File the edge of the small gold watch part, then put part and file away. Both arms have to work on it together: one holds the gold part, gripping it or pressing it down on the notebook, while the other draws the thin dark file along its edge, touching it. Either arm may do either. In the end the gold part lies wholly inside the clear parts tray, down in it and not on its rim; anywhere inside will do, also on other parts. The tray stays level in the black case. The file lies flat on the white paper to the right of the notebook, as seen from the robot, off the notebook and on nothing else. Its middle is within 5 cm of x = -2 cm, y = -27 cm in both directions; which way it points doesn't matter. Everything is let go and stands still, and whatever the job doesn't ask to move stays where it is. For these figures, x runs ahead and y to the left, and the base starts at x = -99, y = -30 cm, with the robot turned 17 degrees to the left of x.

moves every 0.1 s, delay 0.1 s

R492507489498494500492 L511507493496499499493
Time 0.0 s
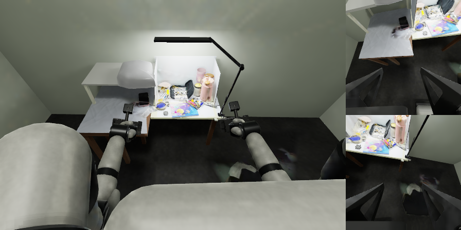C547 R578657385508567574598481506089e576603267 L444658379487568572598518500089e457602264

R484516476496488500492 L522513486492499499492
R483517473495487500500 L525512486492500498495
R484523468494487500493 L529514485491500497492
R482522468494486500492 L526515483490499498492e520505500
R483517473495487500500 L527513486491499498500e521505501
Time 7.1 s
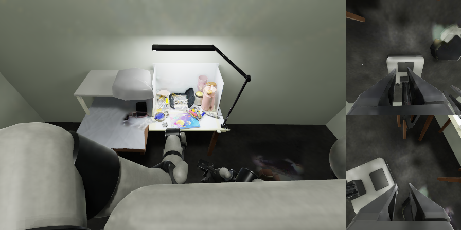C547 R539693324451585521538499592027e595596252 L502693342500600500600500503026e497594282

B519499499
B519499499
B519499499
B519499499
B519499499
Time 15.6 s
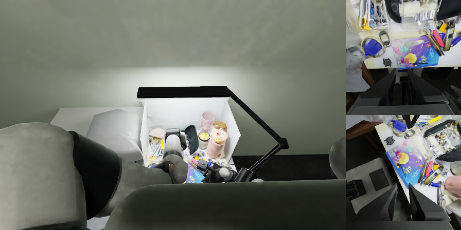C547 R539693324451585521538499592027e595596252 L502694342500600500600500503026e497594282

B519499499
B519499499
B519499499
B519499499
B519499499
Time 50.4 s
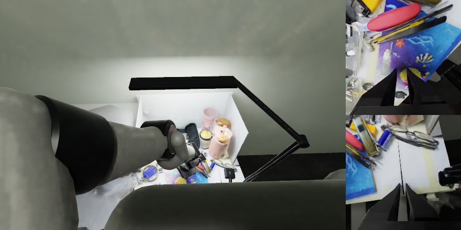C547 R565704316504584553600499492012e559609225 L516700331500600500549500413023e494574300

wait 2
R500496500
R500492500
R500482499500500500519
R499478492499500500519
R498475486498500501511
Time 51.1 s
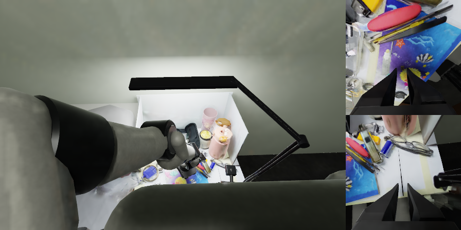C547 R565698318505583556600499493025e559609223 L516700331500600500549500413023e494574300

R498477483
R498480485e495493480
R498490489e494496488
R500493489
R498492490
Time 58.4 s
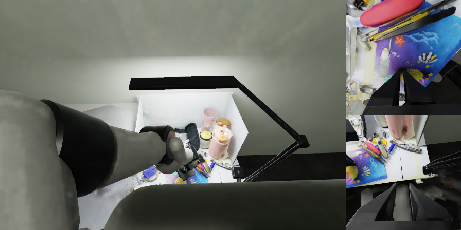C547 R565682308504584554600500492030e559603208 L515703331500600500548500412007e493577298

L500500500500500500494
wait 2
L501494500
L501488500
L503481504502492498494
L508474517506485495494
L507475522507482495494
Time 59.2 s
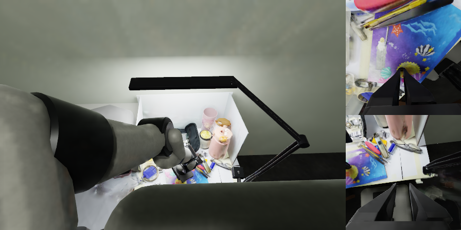C547 R565682308504584554600500492030e559603208 L512698329501600500557500418007e492572301

L506479521507482495494
L503485522506482495494
R500495501 L499487524506481495494
R500495503 L499490528507481495494
R500497503 L500493527506481495494
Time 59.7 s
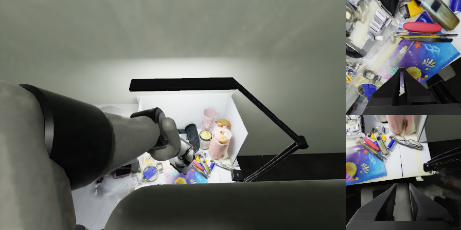C547 R565685306504585552600500493030e559603208 L512696337506599509578502437007e489570303

R500498501 L500493530506481496494
R500497501 L501495526505481495494
R500497500 L501496521505481495494
R500497500 L499496522505481495494
R500497500 L498495527504488497494
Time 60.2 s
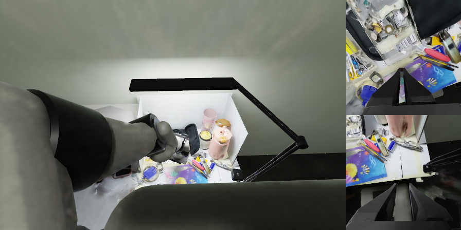C547 R565685307504585553600500493030e559603208 L509695350507598521594501466007e487574301

R500498500 L499494528502495498494
R500498499 L504495521
R500497500 L511499514
R500496500 L512503509
L508506511
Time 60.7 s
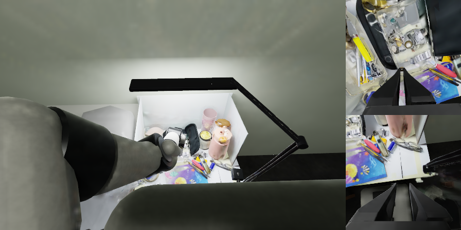C547 R565682309504584555600500493030e559604208 L504694360506597523597500475007e490584294

R500506497 L506506513
R499508494 L507506510
R500503497 L510506507
L512511499
R500498502 L510511500
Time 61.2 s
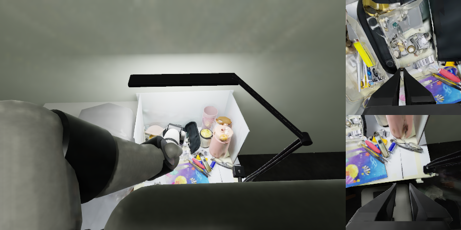C547 R565678308504584554600500493030e559602207 L503692363505597524597501475007e492584293

L510510501
R500502499 L509507502
L510504502
L509501503
L509499504
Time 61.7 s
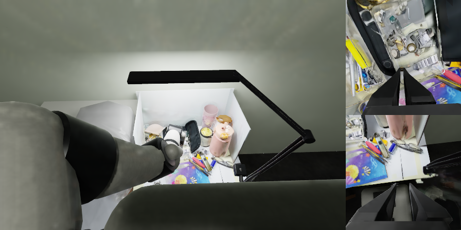C547 R565676308504584554600500493030e559602206 L503693362505597524597501474007e492585293

L509500503
R500503500 L508500503
R500503500 L506501502
R500503500 L503502501
R500503500 L501504500
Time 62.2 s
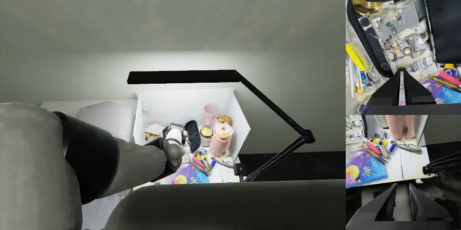C547 R565675308504584554600500493030e559602206 L505691364506597524596500474007e493585293

R500504500 L501504499
R500504500 L500504500
R500503500 L500503501
R500504500 L500503501
R500504500 L500504500
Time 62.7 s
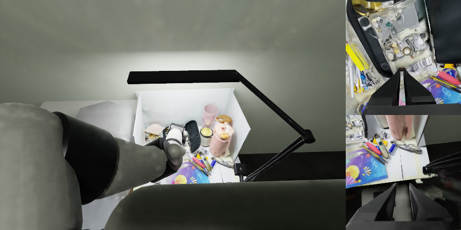C547 R565675308504584554600500493030e559602206 L505691363507597524597500474007e494585293

R500504500 L500504500
R500504500 L500504500
R500504500 L500503500e495505501
R500504500 L500503500e495505501
R500503501 L499503501
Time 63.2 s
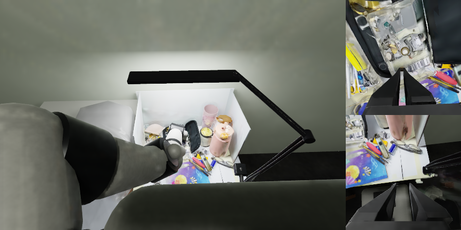C547 R565675308504584554600500493030e559602206 L508691364509597524597497475007e494585293

R500503501 L495506498
R500503500 L498505499
R500504500 L500504500
R500504500 L500504500
R500503500 L500504500
R500503501 L500504500
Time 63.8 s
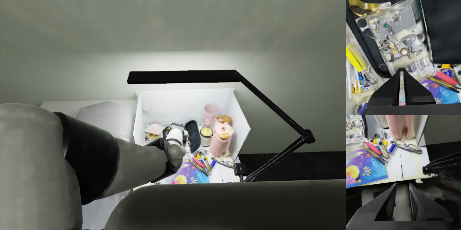C547 R565675308504584554600500493030e559602206 L507691363508597524596499474007e494585293

R500504500 L501503500
R500504500 L501503500
R500503500 L501503500
R500503500 L500504500
R500504500 L501505501
R500504500 L501507501
R500504500 L501508502
R500504499 L501509501
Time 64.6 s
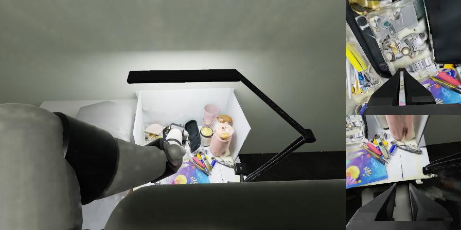C547 R565674309504584554600500493030e559602206 L506691363507597524597499474007e494584293

R500504499 L500507500500500500514
R500503500 L500505500500500500512
R500502500 L500503501500500500510
L501502501
R500502500 L501502501
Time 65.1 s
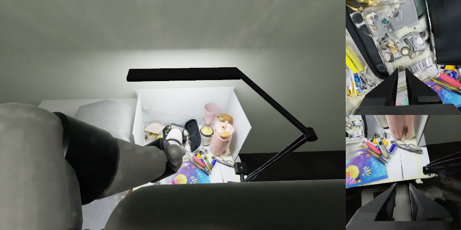C547 R565673308504584554600500493030e559602206 L507691363508597524597498474017e494585293

R500503500 L500502501
R500503500 L500498501
R500503500 L501494501
L500484498500500501514
L501473494500500500514
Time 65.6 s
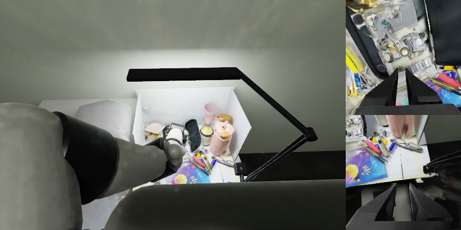C547 R565674307504585553600500493030e559602206 L508691362508597523597498475020e493582294

R500497502 L491459492501500502508e477422545
R500498501 L485450495503499503500e484427530
R500498501 L493454493501500503500
R500497499 L496470494502500500500
R501491503 L500475486498500501500
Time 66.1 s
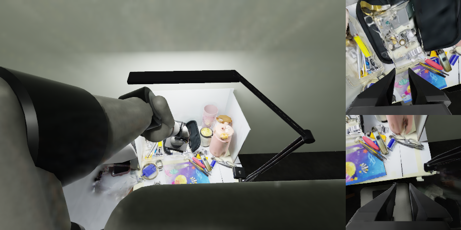C547 R565681306504585552600500493030e559603207 L508680357507597524597500474030e485560308

R500493503 L499482485499500500500
R499499499 L498487489501500499500
R499500498 L499493493
L496496495
R500503500 L498498498
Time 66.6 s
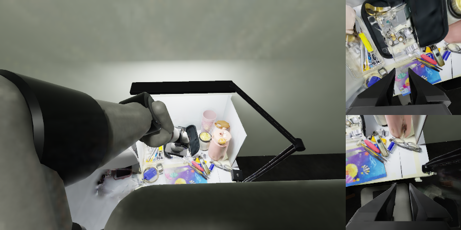C547 R565687307505585553600499492030e559604209 L508684353507597524597499475030e484563307

R500504499 L499499498
R500502499 L499499498
L500498499
L500497500
R500497500 L500496500
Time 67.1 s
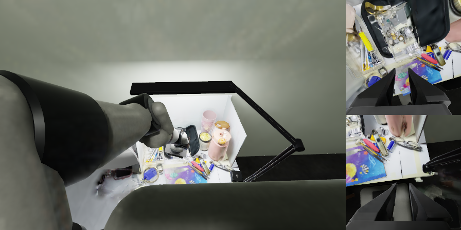C547 R565689307504585553600500492031e559604210 L508685353507597524597499475030e484563307

R500497500 L500496501
R500497500 L500496500
R500497500 L500496501
R500497500 L500496501
R500497500 L500496500
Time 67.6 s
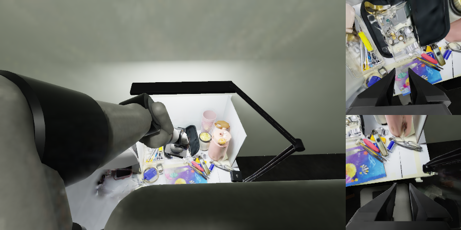C547 R565689307504585553600500492031e559604210 L508685352507597523597499475030e484563307

R500496500 L500496501
R500496500 L500496500
R500496500 L500496500
R500496500 L500496501
R500496500 L500496500
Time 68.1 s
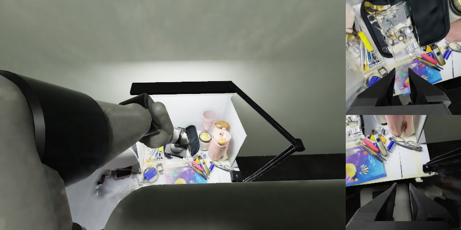C547 R565689307504585553600500493031e559604210 L508685352507597523597499474030e484563307

R500496500 L500496500
R499496500 L500496500
R500497499 L500496500
